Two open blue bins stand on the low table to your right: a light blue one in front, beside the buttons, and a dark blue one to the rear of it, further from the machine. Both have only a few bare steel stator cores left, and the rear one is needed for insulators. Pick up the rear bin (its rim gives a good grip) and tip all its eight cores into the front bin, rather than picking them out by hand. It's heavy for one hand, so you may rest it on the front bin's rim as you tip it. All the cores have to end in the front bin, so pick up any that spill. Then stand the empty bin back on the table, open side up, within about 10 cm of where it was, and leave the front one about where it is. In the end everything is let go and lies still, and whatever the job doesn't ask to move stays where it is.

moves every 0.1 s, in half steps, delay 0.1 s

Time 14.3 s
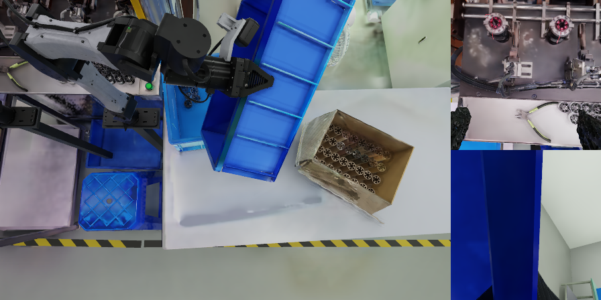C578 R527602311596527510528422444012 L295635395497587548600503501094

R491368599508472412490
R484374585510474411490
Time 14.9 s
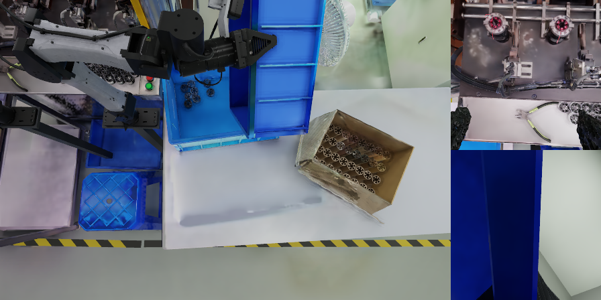C578 R529603329594504533523421443012 L295635395497587548600503501094

R453372524522488407490
R449374516524490407490
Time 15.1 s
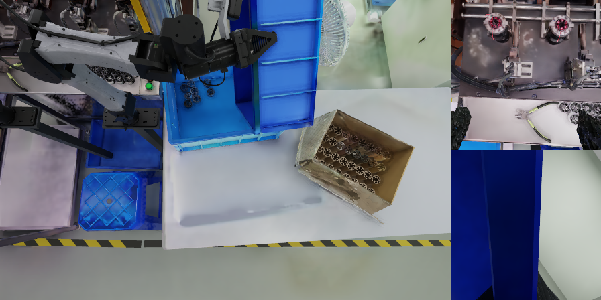C578 R530603333592496538520421442012 L295635395497587548600503501094

R450386510528492407490
R452404502530494407490
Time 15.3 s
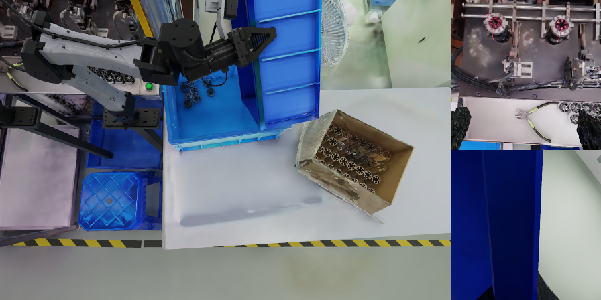C578 R529602334591490541517421441012 L295635395497587548600503501094

R456416494530496413490
R463430488532500418490
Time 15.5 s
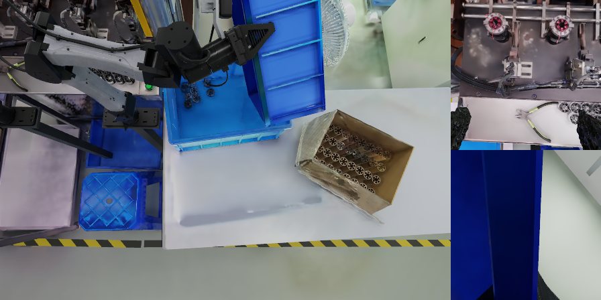C578 R527599336587479545512422439012 L295635395497587548600503501094

R469436481531504429490
R471438475527510439490
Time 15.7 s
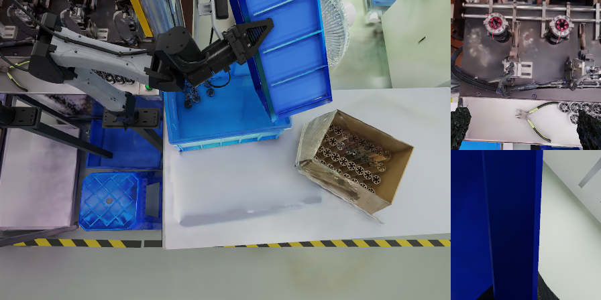C578 R527600337583471548509423437013 L295635395497587548600503501094

R469434469526516447490
R468426465524520453490
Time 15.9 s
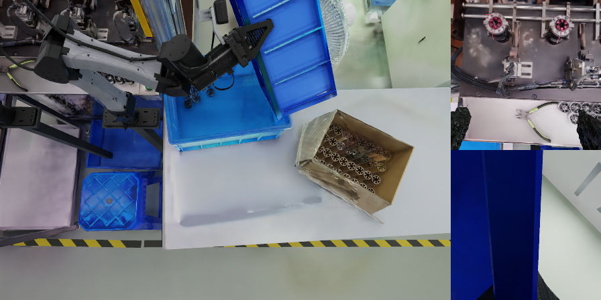C578 R527601339580468551510423437013 L295635395497587548600503501094

R470422459526524455490
R478430455526528459490
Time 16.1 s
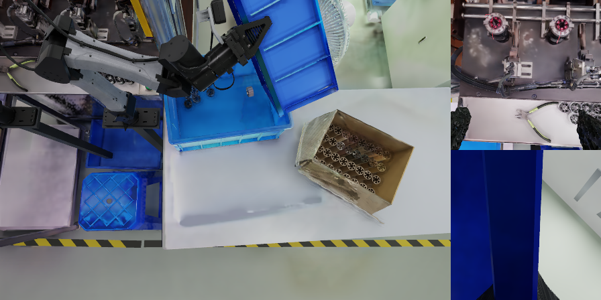C578 R525598340576463553507423437013 L295635395497587548600503501094

R488446453525530469490
R496458448525532475490
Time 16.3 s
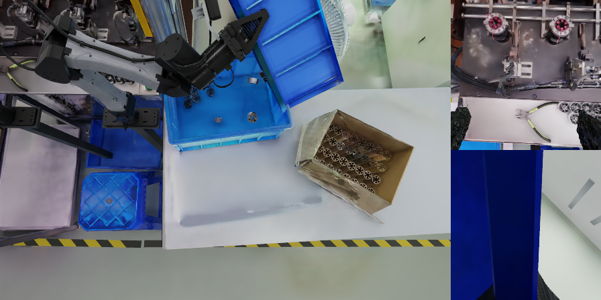C578 R523595340574459554503423437013 L295635395497587548600503501094

R504470448525532481490
R510482448524530489490
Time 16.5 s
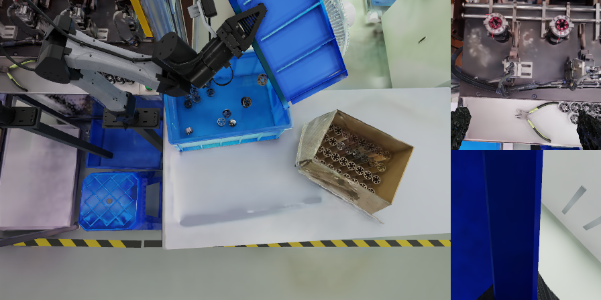C578 R521592340571454552498424435013 L295635395497587548600503501094

R516492449522530493490
R518494453520526497490
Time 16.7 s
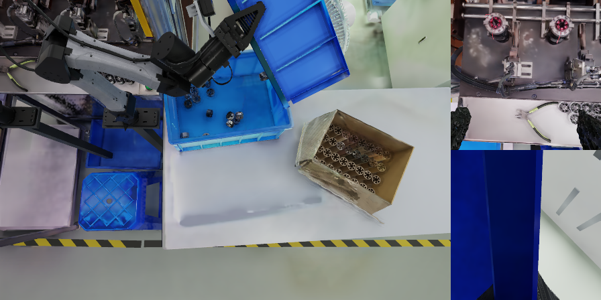C578 R521591339572452550495425434013 L295635395497587548600503501094

R516494457518524497490
R512490465514520495490
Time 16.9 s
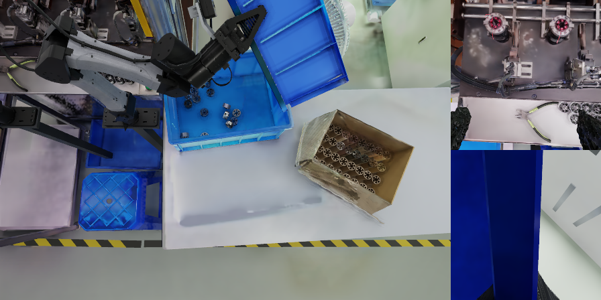C578 R522592337574451546493427432013 L295635395497587548600503501094

R509490472510516496490
R505492482506510496490
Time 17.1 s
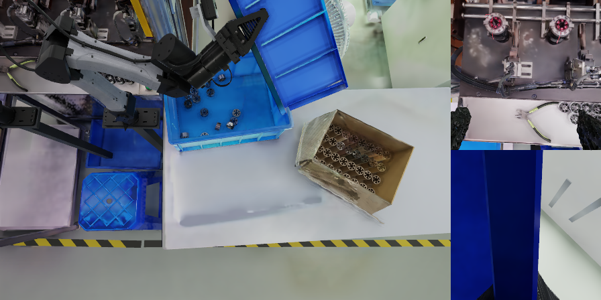C578 R523592335576450541491429430013 L295635395497587548600503501094

R499492488504506496490
R496492496
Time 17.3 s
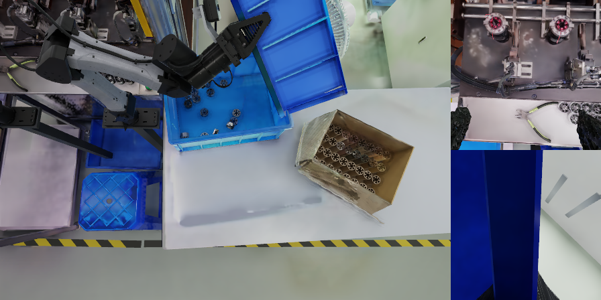C578 R524592334577449538489430429013 L295635395497587548600503501094

R494490500
R492492504498498494490
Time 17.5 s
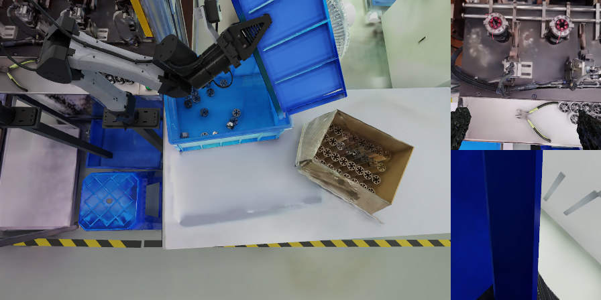C578 R524592333578449537488431429013 L295635395497587548600503501094

R492492504496498494490
R492492504498498494490
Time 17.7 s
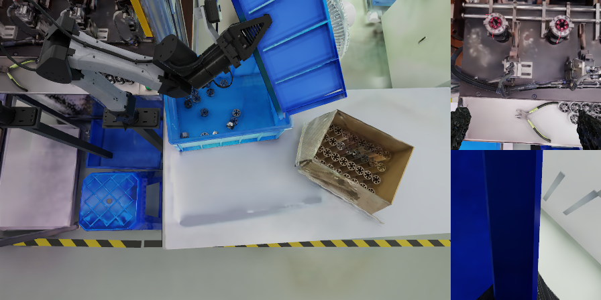C578 R524592333578449537488431429013 L295635395497587548600503501094

R484482507494498492490
R478472507492500490490
R480472509486502503490
R482472509483502515490
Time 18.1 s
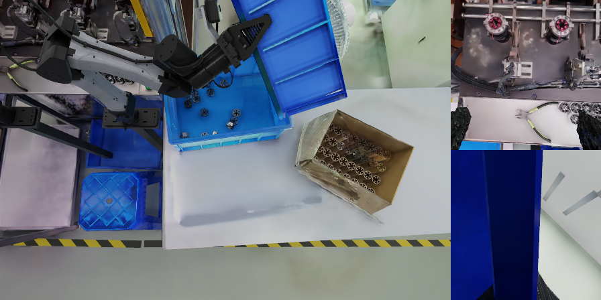C578 R524592333578449537488430430013 L295635395497587548600503501094

R484470507479504531490
R482460505476504537490
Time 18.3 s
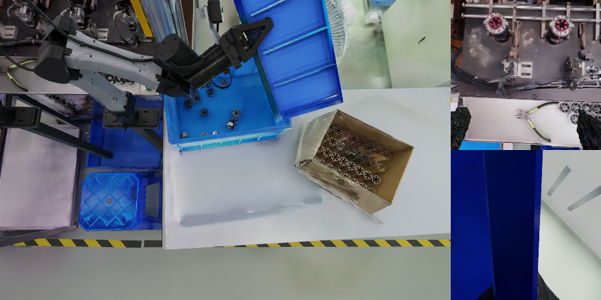C578 R526596333584460536494427432013 L295635395497587548600503501094

R478452497474504539490
R475452489474504541490
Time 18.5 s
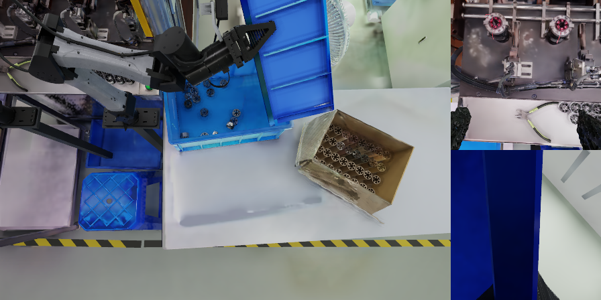C578 R528596332590473535502424435013 L295635395497587548600503501094

R473466481476504545490
R475482479480504549490
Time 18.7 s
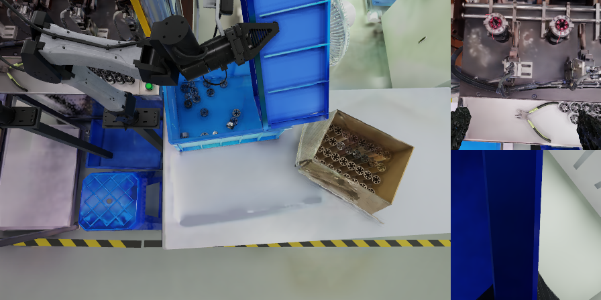C578 R529594329594486532509421439013 L295635395497587548600503501094

R474502465484506553490
R478518453486508555490
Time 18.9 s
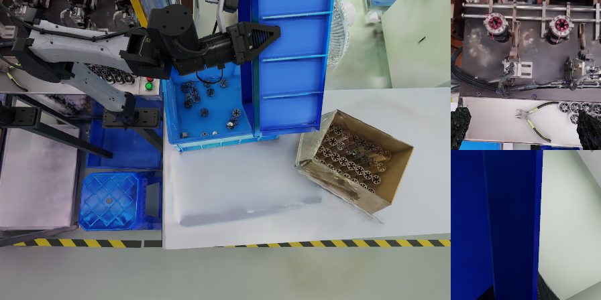C578 R528593324597499526515420442013 L295635395497587548600503501094

R485540425491510556490
R490562402495514556490
